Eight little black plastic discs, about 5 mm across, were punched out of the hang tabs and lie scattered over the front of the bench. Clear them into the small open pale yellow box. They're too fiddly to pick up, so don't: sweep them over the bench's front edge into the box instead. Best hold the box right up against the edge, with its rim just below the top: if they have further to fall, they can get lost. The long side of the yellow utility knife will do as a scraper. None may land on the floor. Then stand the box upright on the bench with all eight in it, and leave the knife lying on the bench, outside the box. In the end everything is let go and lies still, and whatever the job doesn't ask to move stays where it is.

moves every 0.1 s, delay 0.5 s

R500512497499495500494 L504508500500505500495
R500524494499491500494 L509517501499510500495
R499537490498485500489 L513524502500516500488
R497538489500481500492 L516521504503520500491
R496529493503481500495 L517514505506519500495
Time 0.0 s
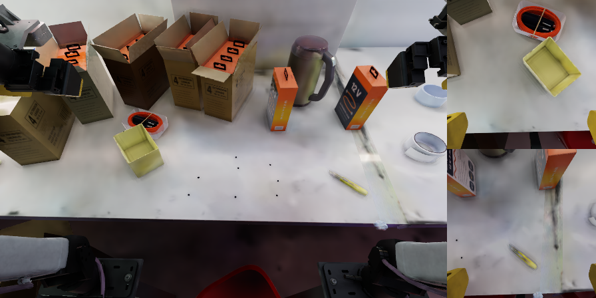C551 R592561337501584554600504492094 L419562339503589545600498497094

R495528495504479500491 L519512506507521500491
R494530495504478500491 L520514507507522500491
R494529495503479500495 L518514507506520500495
R494532493502479500491 L518516507505520499491
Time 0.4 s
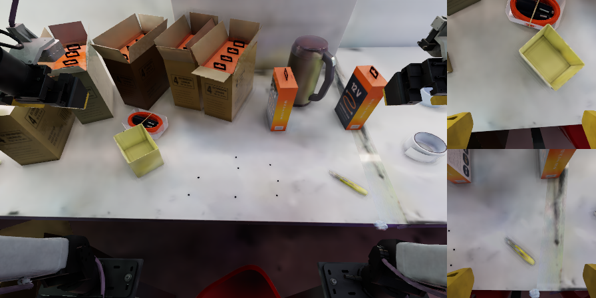C551 R594573334497587548600504499081 L420572338507592538599497488082

R494532494503478500492 L519516507506521499492
R494530493503480500500 L518515506506520499500
R494531493503479500491 L519516506506521499491
R494532493504478500491 L520516507506522499491
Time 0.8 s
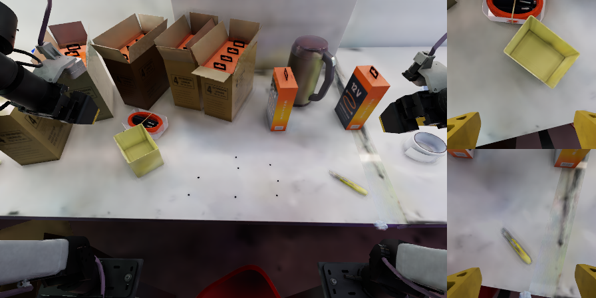C551 R595585331489588546599504516073 L424580338514592536595497470073

R494531493503480500495 L519515507505520499495
R494533492502479501491 L520517506505521498491
R494532493502479501492 L519519507504520498491
R494533492501481501500 L518520506503519498495
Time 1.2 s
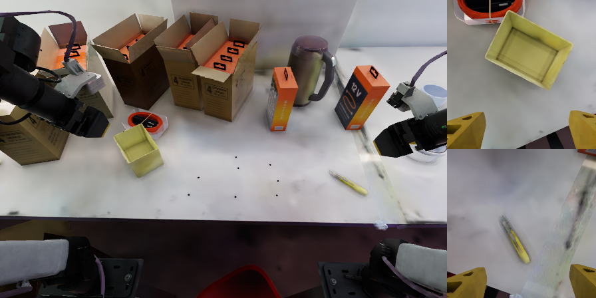C551 R595596328482589542595504532061 L428588338520592533589497454062

R493523494501485502500 L514513506503515498500
R493518496502487502491 L513509506503513498492
R494516497502489503491 L512507505503512498492
R493518495500490503495 L513509503502511498495
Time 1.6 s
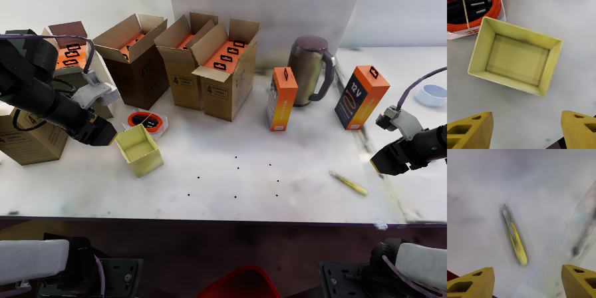C551 R596607325477589538588502548048 L432595338525592530579498439049

R493516493499491504500 L512509502502510497500
R493513494500492504500 L511507502502509497500
R493511494500493504500 L510505502502508497500
R491511494500493504500 L510504502501508497500
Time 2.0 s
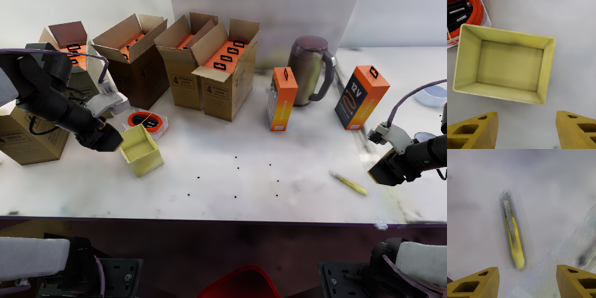C551 R597615324474590536581499559040 L435599339528592527571499430041

R491510494499494504500 L510505501501507497500
R491510494499494505500 L510505501501507497500
R491508494499495505500 L510504501501506497500
R491506494499497505500 L509502501501505497500
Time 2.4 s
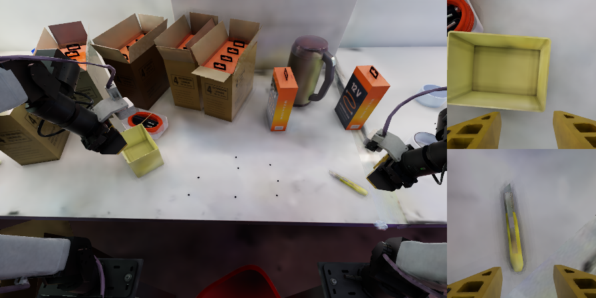C551 R597619324473590534577499564040 L436602339529592525566500425041

R491503494499498505500 L508500501501504497500
R491502495498498505500 L507500500500503497500
R491501495498498505500 L507499500500503497500
R491501495498499505500 L507499499500503497500
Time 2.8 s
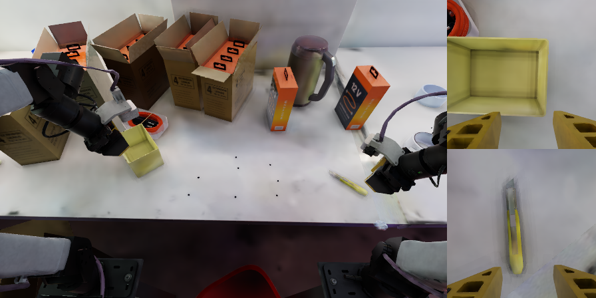C551 R597622323472590533574498567040 L437604339530592524563500422041

R491501495498499505500 L506499499500502497500
R493501495498499504500 L504499500
R495501495498499503500 L502499500
R497501496
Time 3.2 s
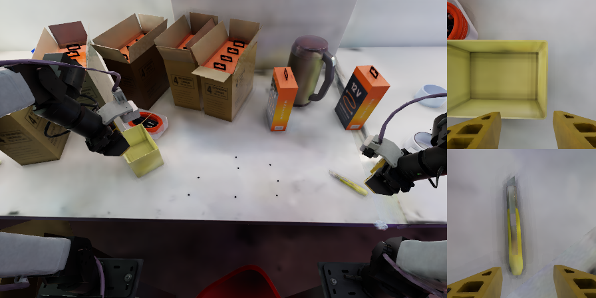C551 R597622323472590533573498568040 L437604339531592524561500421041

R498501498
hold
hold
hold
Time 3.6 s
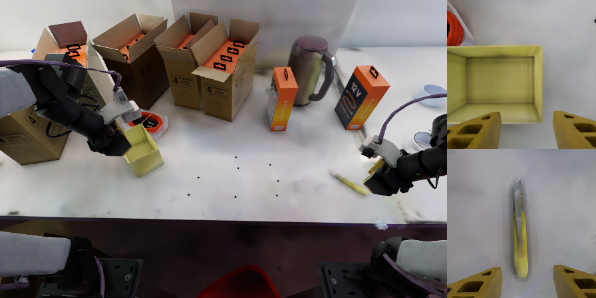C551 R596622323468589532572501569040 L439604339534591524560499420041

hold
R498509503 L507512497
R496517505 L514522495
R497516505 L514522495
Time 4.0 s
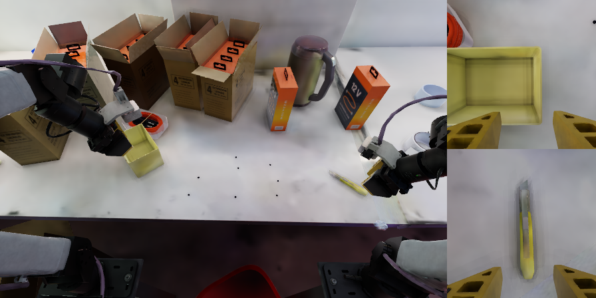C551 R595622322467589531572502569040 L439604339534591524560498420041

R499513508 L510519500502499501500
R501510511504501498500 L505515507504497501500
R501510511504501498500 L504517507504497501500
R500509509503501499500 L502514506503497502500
R501506509503501498500 L500513507503497502500
R501505509503501498500 L499512507502497502500
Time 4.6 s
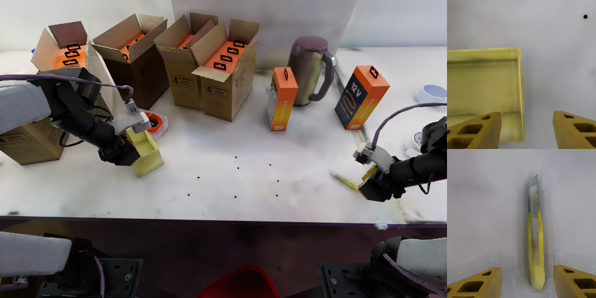C551 R593628321466589529572505569040 L444611336535591519557495418041

R501505508 L498512506501497502500
R501505507 L498511505501497502500
R501505507 L498511505501497502500
R501504506 L498511504501497502500
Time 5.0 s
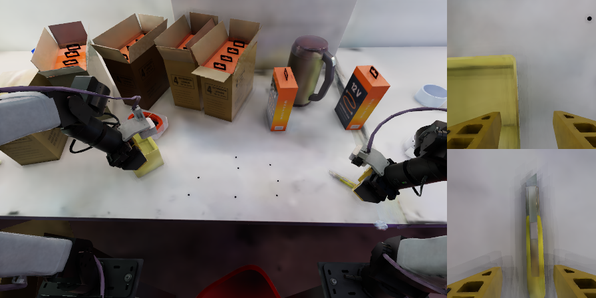C551 R593631322466589530572504569040 L446616337536591521557497418041

R501504506 L498511504501497502500
R501503505 L497508503501497502500
R501501505 L497505503501498502500
R501500505 L496503503501498502500
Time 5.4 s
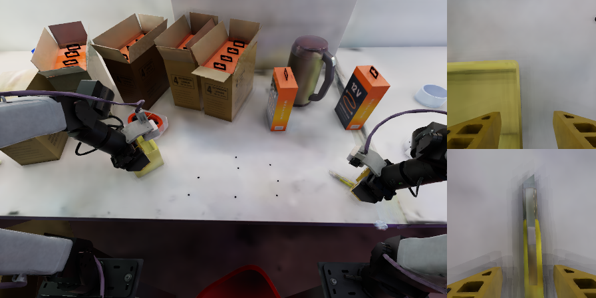C551 R592633323466589530572504569040 L447619337536591522557497418041

R501500505 L496503502501498502500
R501500505 L496503501500498502500
R502500504 L496503501500498502500
R502500502 L497502501500498502500
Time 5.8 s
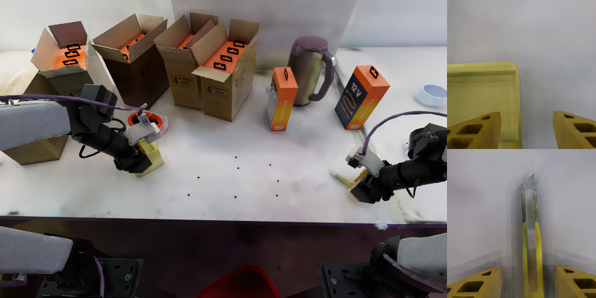C551 R592634323466589531572504569040 L447621338536591522557497418041

L497502500
L498501500
hold
hold
